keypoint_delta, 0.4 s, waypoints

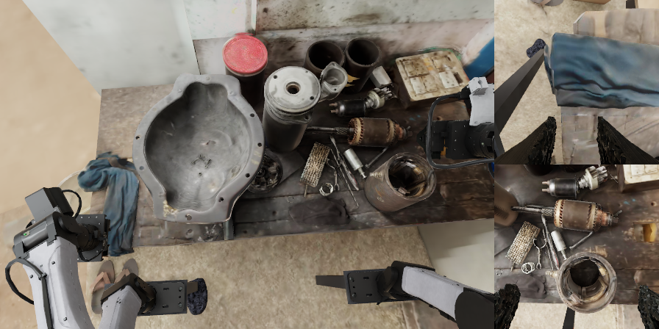R 392 554 253, -5 89 46, 100 3 6, 94. L -345 779 82, -3 99 10, -3 -10 99, 35. Camera 872, 1 94 33, 100 -1 0

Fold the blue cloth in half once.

L497511500497502494509500504
